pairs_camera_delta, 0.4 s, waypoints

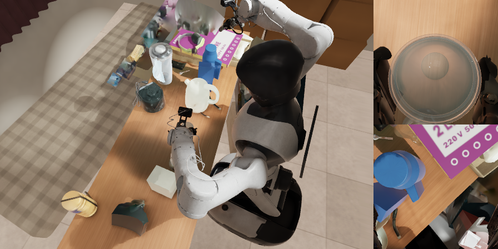R 234 -539 1217, -26 -5 96, 89 -40 22, 119. L 3 22 1176, 12 -17 98, 98 16 -9, 77. Camera 1165, 0 -51 -86

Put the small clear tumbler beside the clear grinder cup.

R: position x=+0 y=+0 z=+0 rotation rx=+0.0 ry=-0.1 rz=+0.0 grip=+1 | L: position x=-16 y=+29 z=+16 rotation rx=-0.4 ry=-2.0 rz=-3.8 grip=-22
